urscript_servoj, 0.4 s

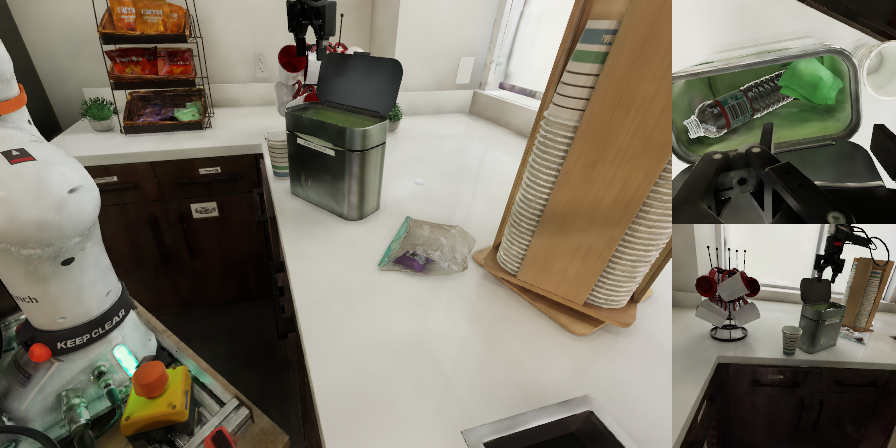R joints 0 -5 0 -101 0 98 16, 544 0 328, 1 1 -100, 29 96 1, 74. Camera -64 -502 406, 69 49 -54, 58 -81 2
servoj([0.0078, -0.0802, -0.0078, -1.7599, -0.0060, 1.7077, 0.2859])
rq_move(43)

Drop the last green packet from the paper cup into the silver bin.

servoj([0.0127, -0.1382, 0.0081, -1.7643, -0.0110, 1.6415, 0.3128])
rq_move(0)
